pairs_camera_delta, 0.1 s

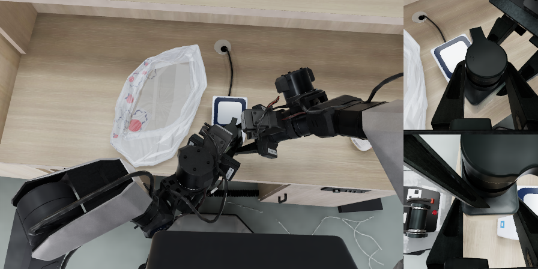R 79 13 710, -77 25 58, -7 -95 31, 43. L 59 3 670, 52 -59 62, 83 54 -18, 35. Camera 832, 0 -30 -95

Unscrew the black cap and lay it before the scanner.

R: position x=+0 y=+0 z=+0 grip=-43 | L: position x=+4 y=+2 z=-1 rotation rx=+0.0 ry=-2.9 rz=-9.1 grip=-35
